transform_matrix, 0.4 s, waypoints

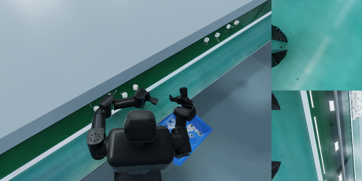R 479 -343 148, 80 20 -57, 27 -96 4, 94. L 436 -67 13, 0 0 -100, -90 44 0, 15. Camera -186 39 1308, 52 -3 -85, -5 -100 1
right matrix: 0.538 0.268 0.800 0.479 0.183 -0.963 0.199 -0.343 0.823 0.039 -0.567 0.148; gripper: 0.094
left matrix: -0.444 -0.896 0.003 0.436 -0.896 0.444 -0.003 -0.067 0.001 -0.004 -1.000 0.013; gripper: 0.015

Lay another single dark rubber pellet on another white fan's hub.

left matrix: -0.442 -0.897 0.000 0.434 -0.897 0.442 0.000 -0.066 0.000 0.000 -1.000 0.014; gripper: 0.000
